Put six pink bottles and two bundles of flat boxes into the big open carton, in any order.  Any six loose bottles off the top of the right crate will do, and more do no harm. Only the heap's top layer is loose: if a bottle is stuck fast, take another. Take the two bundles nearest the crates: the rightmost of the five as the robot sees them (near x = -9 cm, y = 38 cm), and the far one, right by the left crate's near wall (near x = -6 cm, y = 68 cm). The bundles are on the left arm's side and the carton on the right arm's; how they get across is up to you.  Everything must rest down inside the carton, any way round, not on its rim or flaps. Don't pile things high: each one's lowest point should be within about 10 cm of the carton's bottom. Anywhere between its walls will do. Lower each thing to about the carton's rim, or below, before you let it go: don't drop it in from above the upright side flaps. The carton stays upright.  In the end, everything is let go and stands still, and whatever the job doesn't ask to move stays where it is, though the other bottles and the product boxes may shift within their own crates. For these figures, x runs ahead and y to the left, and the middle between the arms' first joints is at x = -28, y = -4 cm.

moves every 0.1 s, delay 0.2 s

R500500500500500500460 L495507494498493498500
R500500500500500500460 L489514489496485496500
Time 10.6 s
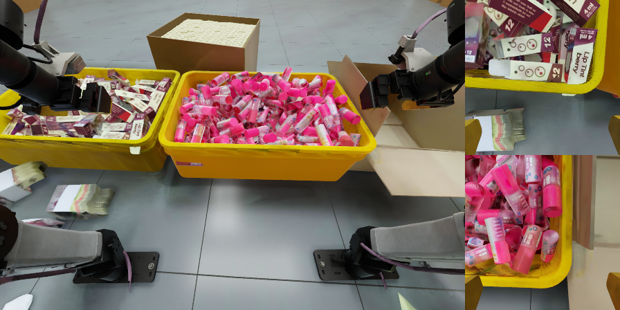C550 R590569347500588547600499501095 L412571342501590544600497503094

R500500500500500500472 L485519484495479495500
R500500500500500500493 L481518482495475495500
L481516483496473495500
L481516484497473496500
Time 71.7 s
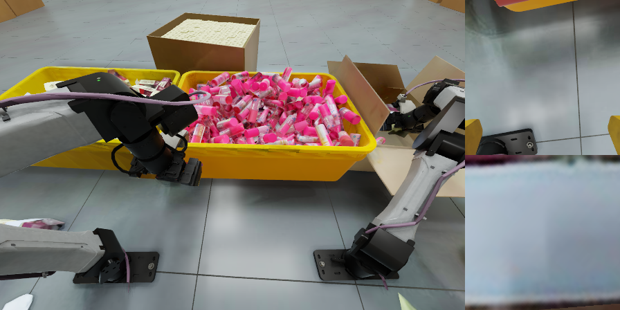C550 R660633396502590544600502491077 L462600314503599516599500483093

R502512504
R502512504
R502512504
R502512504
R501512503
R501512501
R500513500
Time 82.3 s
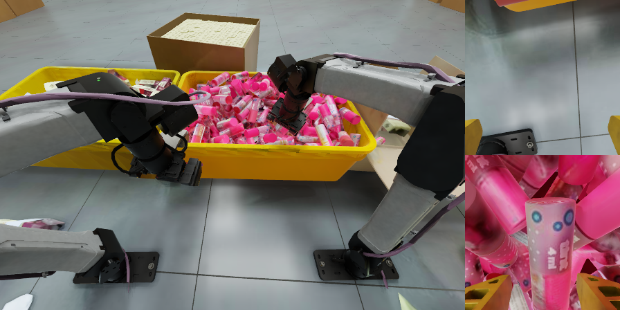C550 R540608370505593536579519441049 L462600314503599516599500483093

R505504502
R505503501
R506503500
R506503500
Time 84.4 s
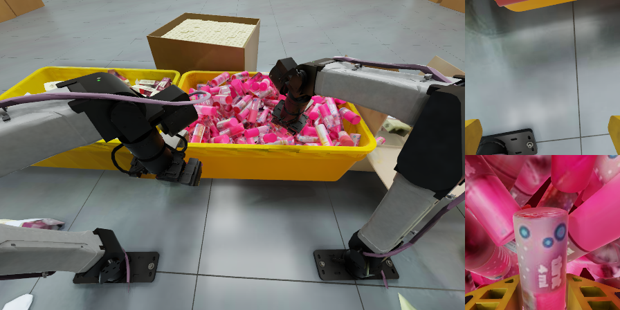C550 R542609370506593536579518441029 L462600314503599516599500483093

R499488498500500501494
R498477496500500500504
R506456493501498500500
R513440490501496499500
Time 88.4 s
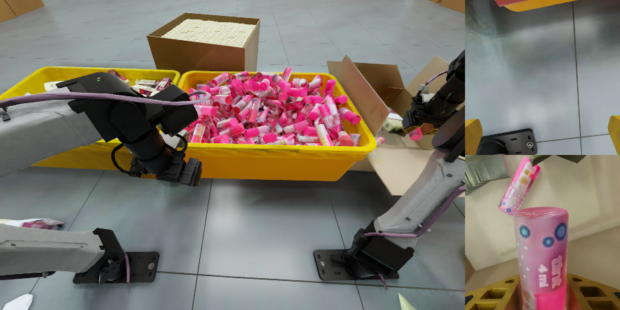C550 R645608362511599507595492469029 L462600314503599516599500483093

R515540510499487505500
R510527509500490503500
R508521510501491503500
R506515510502492502500
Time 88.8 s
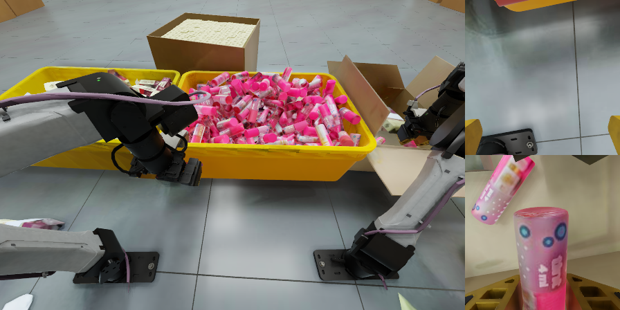C550 R650621363505600503598496479029 L462600314503599516599500483093

R506514510502493503500
R505515508502494503500
R504514507502495503500
R502511506501495503500
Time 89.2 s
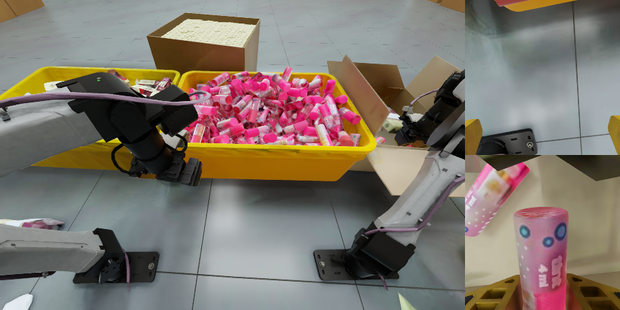C550 R654627365504600503599497486029 L462600314503599516599500483093

R501509506501496503500
R501509506502496503500
R499509504501497503500
R500509504501497503500
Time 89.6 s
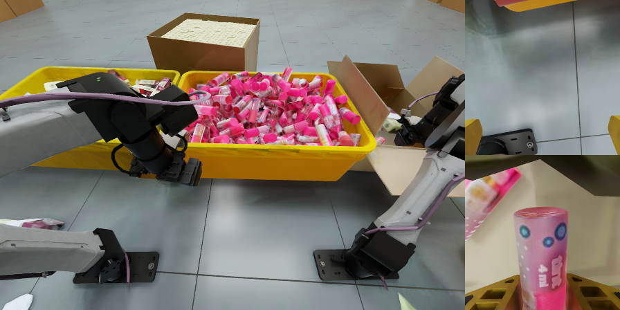C550 R655630365503600502599498490029 L462600314503599516599500483093

R499508505501498503500
R498505505501498503500
R497503504502499503500
R496501504502499502500
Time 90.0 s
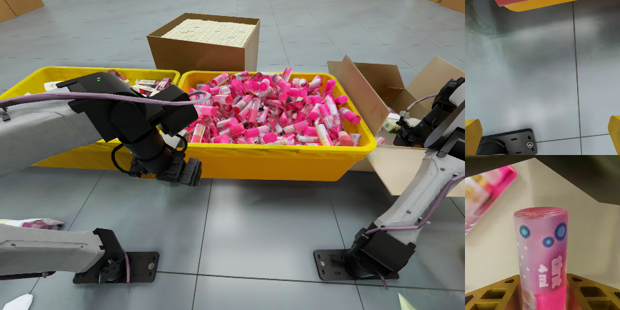C550 R656632365502600502600498491029 L462600314503599516599500483093

R496501503
R496501503
R496501502
R496501502
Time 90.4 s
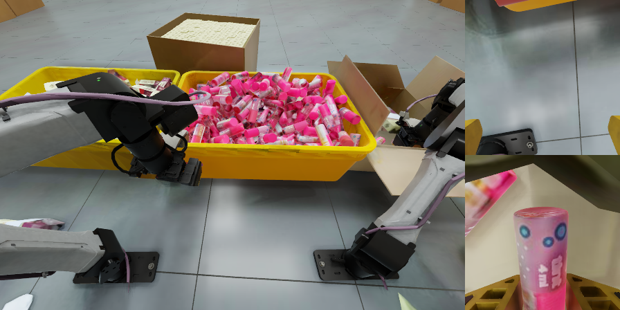C550 R656632366501600503600499492029 L462600314503599516599500483093

R497501501
R498501500
hold
hold
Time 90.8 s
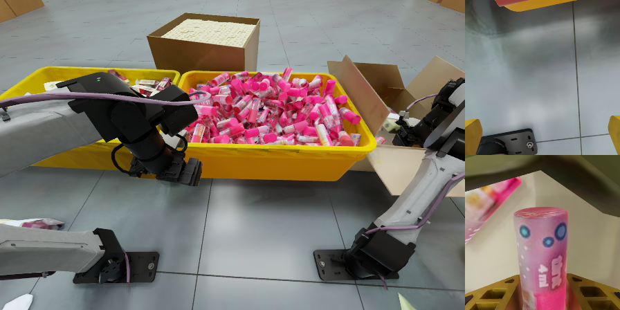C550 R656632366500600504600500492029 L462600314503599516599500483093

hold
hold
hold
hold
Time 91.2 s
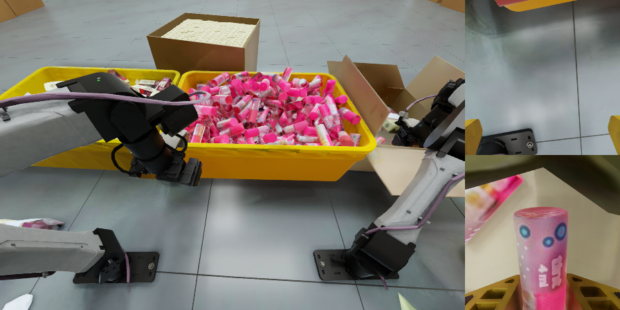C550 R655633366500600503600500492029 L462600314503599516599500483093

R500475497501502499520
R498451495503505498520
R497428491507509495513
R495413488510513493500
R495428487509511494500
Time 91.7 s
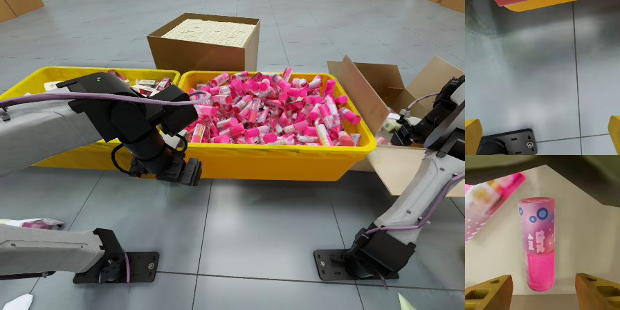C550 R655629366500600503600500491048 L462600314503599516599500483093

R495426487510513494500
R495429486510515494500
R487425486512516495500
R479417485514516494500
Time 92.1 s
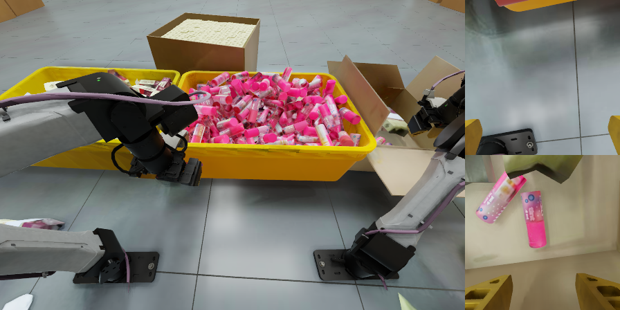C550 R654608363507599512598495481048 L462600314503599516599500483093

R467420488515513494500
R459428491514510495500
R453448497512506497500
R451465500510504500500
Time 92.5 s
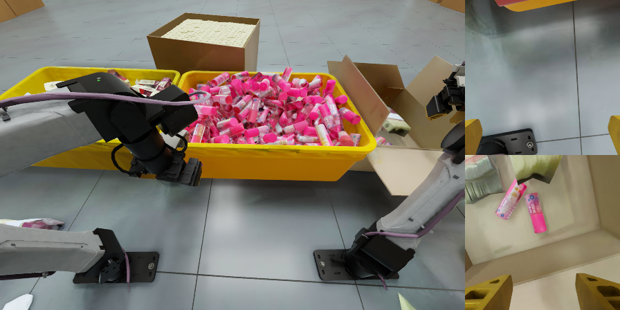C550 R650586359515596522594493468048 L462600314503599516599500483093

R454476501509505501500
R470480503508505500500
R471480507510504500500
R469479509511503499500
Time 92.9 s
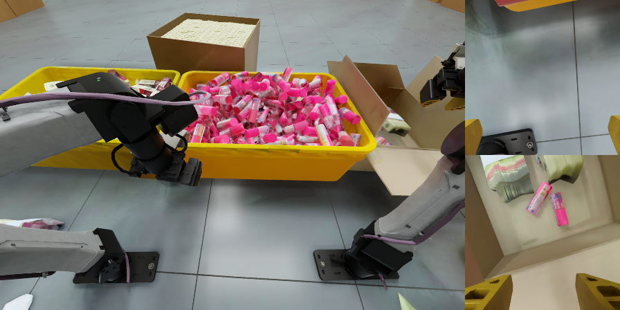C550 R632576358515594529594495466048 L462600314503599516599500483093

R460480510511501500500
R470479509510501499500
R471480509511501499500
R470485508511500500500
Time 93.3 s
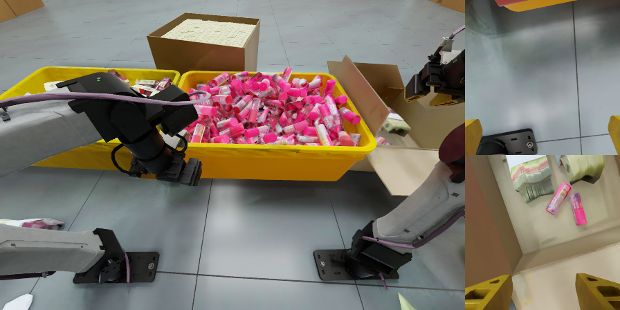C550 R622574360514593533595498468048 L462600314503599516599500483093

R463487509510499501500
R456485511511497501500
R457484512512497501500
R458487511512497502500
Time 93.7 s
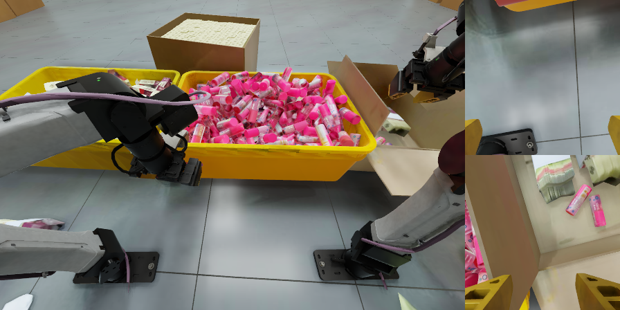C550 R609572362510592539596501472048 L462600314503599516599500483093

R459487512512497503500
R459487513512497503500
R458487513512497504500
R458488513512497505500
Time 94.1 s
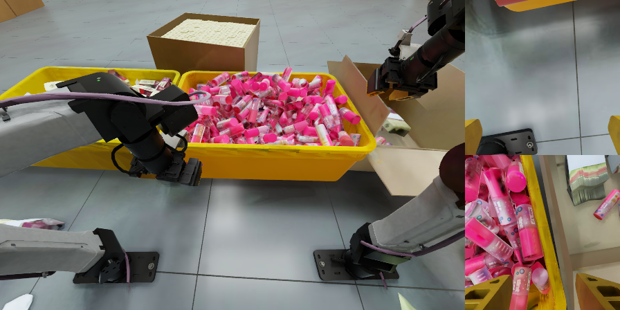C550 R596572364505590543598505479048 L462600314503599516599500483093

R458488513512497505500
R458488514512497506500
R457489514512498507500
R457489514512499508500
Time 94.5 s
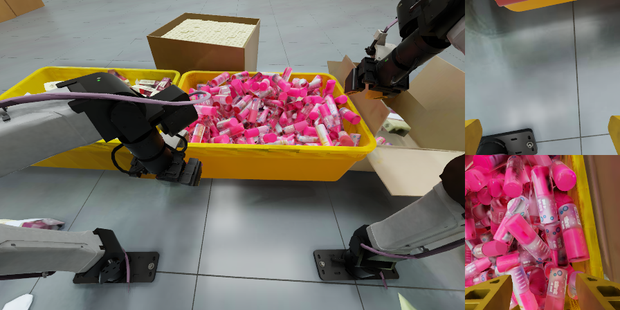C550 R582573366498588547599510486048 L462600314503599516599500483093

R457489514513499508500
R457489514512498508500
R457489515512497508500
R457489516511497507500
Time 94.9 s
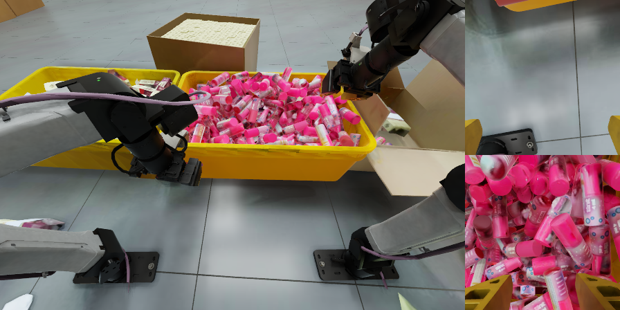C550 R567575368489586551598516493048 L462600314503599516599500483093

R457492516510497507500
R456496517509497507500
R457501519507497507500
R458507520506498507500
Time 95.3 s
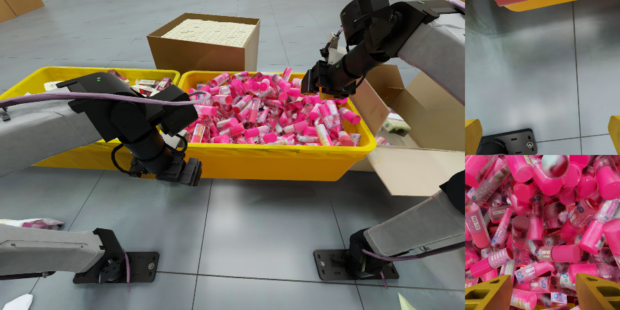C550 R551575370480581554597523502048 L462600314503599516599500483093

R458511521506499508500
R459513520506500509500
R458512521507500510500
R458511522508501510500
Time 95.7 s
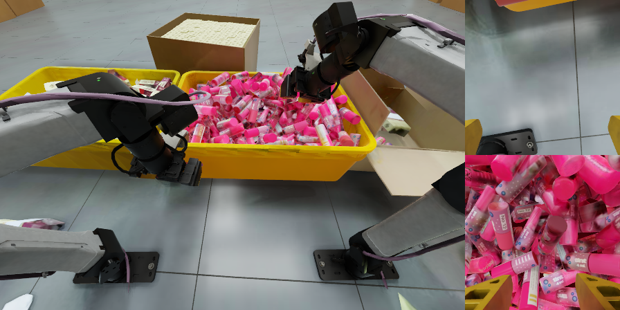C550 R540581372474581553596527507048 L462600314503599516599500483093

R458510523508501511500
R463513527507502509500
R470514530507503508500
R476514529506503506500
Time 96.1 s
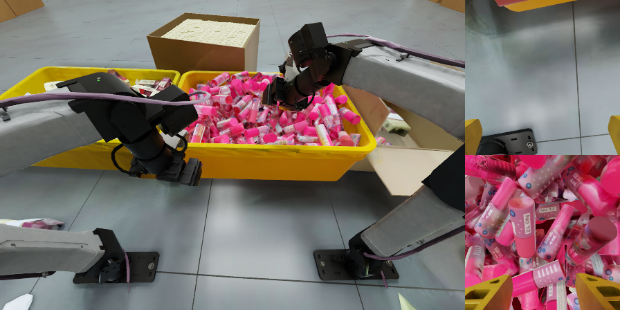C550 R528589375468578553594532509048 L462600314503599516599500483093

R480511525506503505500
R485502520506503504500
R488500518506502504500
R490500516506502503500
